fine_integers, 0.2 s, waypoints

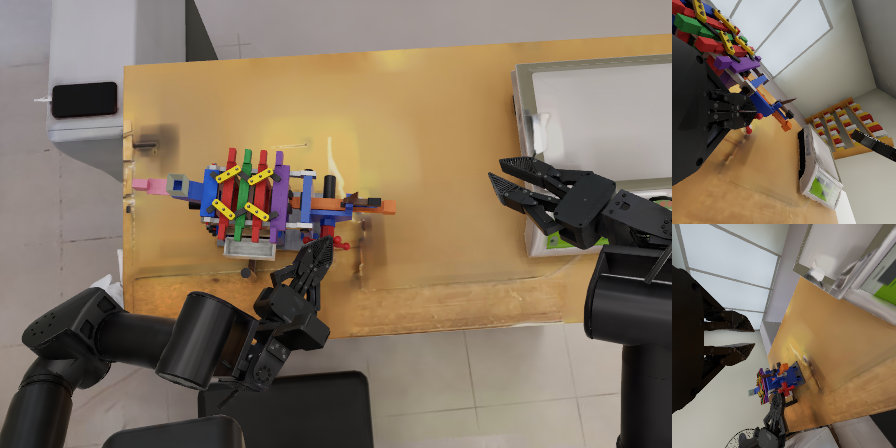R 439 -440 301, 58 58 -57, -71 71 1, 21. L 381 -174 153, 81 -48 -34, -59 -65 -48, 0. Camera 206 -187 1113, 21 -1 -98, -6 -100 0
43881,-44027,30091,-8445,20478,4508,2129,38091,-17423,15259,22186,-13087,17986,0

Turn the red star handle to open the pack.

43880,-44024,30084,-8451,20487,4506,2177,37945,-18386,15366,22118,-13103,18002,0
